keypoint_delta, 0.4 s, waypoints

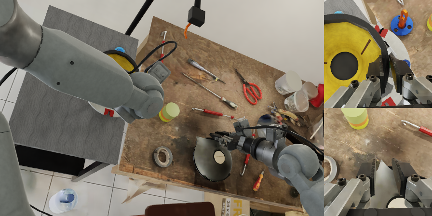R 589 784 270, -20 88 43, 91 0 41, 24. L 290 776 372, 25 87 43, 79 7 -61, 10. Camera 926, 42 84 35, 90 -44 0

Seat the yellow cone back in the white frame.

R500500500504500502495500498 L506508495504500495511503489
